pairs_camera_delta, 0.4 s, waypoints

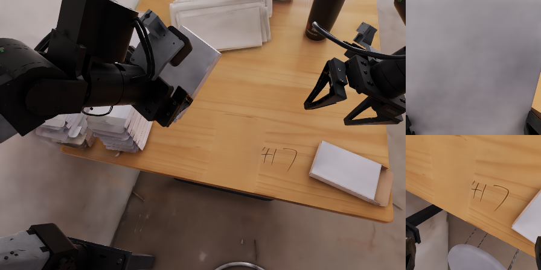R 228 -43 434, -44 40 80, 89 27 36, 97. L -60 -88 449, 46 -15 88, 72 64 -26, 85. Camera 546, -10 -46 -88

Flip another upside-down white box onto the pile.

R: position x=+14 y=+23 z=+12 rotation rx=+11.8 ry=-5.0 rz=-19.2 grip=+1 | L: position x=-57 y=-15 z=-9 rotation rx=-12.3 ry=-7.0 rz=-7.1 grip=-2
